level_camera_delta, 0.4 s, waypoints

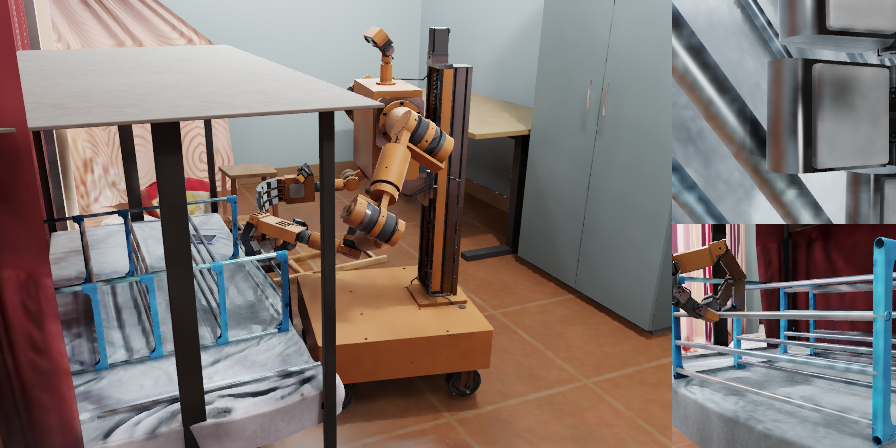R -180 748 2459, 23 -12 -97, 56 -80 23, 114, tips -130 -31 147, -226 -161 109, -204 -194 105, -175 -219 94. L -231 807 1883, -16 99 -4, -84 -16 -52, 0, tips -139 68 118, -121 91 110, -67 84 90, -45 108 82. Base. Camera 964, 0 34 94, 100 0 0

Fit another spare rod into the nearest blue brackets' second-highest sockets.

R500500500500500500499t499499500i501500500m500500500r501500500 L500501498499501500500t499500499i500500501m500500500r500500500 B500500500
